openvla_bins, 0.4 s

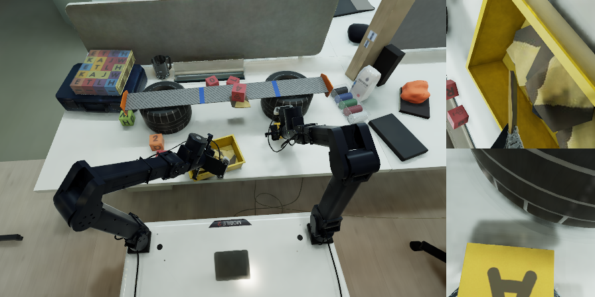R 240 -74 1025, -8 -11 99, 99 -15 6, 43. L -42 21 901, 41 -12 90, -37 89 28, 0. Camera 858, -3 -55 -84

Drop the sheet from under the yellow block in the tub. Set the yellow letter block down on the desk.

128 128 128 128 128 128 88 127 129 130 127 128 129 0
